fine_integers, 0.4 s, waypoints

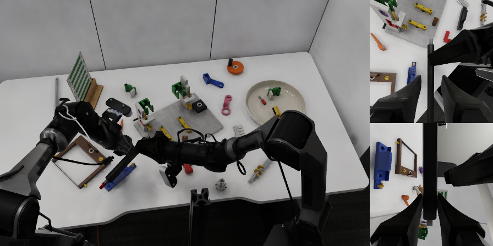R 245 104 155, 38 89 -24, 14 21 97, 23. L 228 144 191, 11 -40 -91, -68 -70 22, 31. Camera -291 43 1039, 57 -6 -82, -10 -99 0
24545,10359,15538,5127,22645,17815,2293,22781,14387,19090,25914,-9982,3623,3085

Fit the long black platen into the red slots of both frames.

24545,10359,15538,5127,22630,17812,0,23284,13035,15634,25921,-9888,3698,3010
